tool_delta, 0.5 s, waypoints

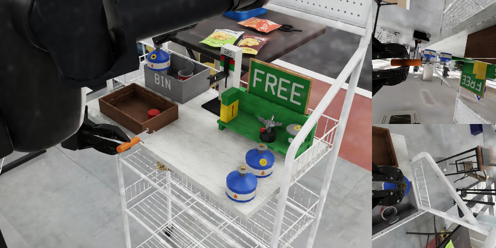R -84 490 1151, -38 70 60, 85 1 53, 9. L -147 591 772, 95 4 -32, 10 -98 15, 17. Camera 720, 0 57 82, 100 0 0

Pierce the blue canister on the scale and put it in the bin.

R520521517500502499491 L500500500500500500483
